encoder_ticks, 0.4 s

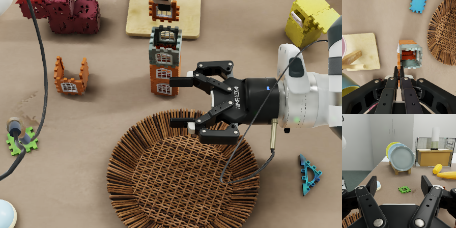R joints 3 6 14 -139 103 100 -147, 413 16 186, -5 100 0, 100 5 0, 72. L joints -15 31 -26 -70 14 96 57, 600 37 209, -1 2 -100, -100 9 2, 6. Camera -7 2 867, 50 2 -86, 4 -100 0
2086,2114,2209,463,3217,3190,376,72,1875,2401,1753,1256,2210,3136,2700,6

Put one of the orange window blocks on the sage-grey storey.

2086,2114,2209,463,3217,3190,376,72,1879,2401,1748,1255,2207,3147,2693,0
